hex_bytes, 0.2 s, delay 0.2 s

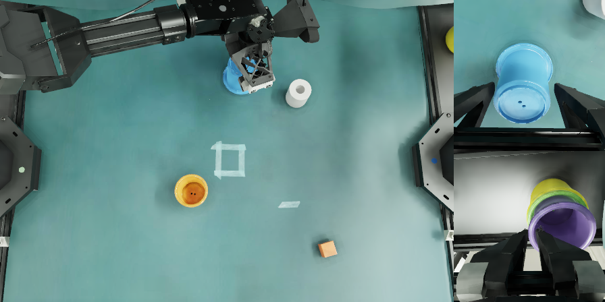R 504 677 375, 0 100 0, 1 0 100, 7. L 34 738 325, -3 100 -1, 36 0 -93, 65. Camera 790, 0 98 21, 100 0 0

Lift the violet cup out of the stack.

8197F76E9800800800FFF7E57FB6C58007F8800000
